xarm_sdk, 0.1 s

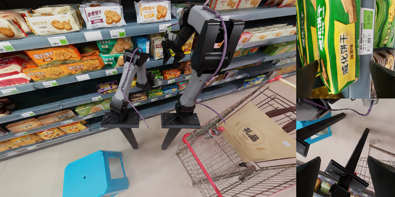R 276 -109 106, 15 44 -89, 44 -83 -34, 79. L 441 4 -215, 73 -40 -55, -66 -21 -72, 86. Camera -259 8 441, 61 2 -79, 1 -100 -1
right.set_servo_cartesian([276.0, -109.4, 105.8, -159.2, -18.7, 21.1])
right.set_gripper_position(773)
left.set_servo_cartesian([441.4, 4.1, -214.8, -127.1, -24.7, -101.3])
left.set_gripper_position(840)

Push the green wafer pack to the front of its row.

right.set_servo_cartesian([275.8, -109.5, 105.7, -159.2, -18.7, 21.1])
right.set_gripper_position(775)
left.set_servo_cartesian([448.4, 1.2, -197.7, -124.9, -24.9, -101.6])
left.set_gripper_position(850)
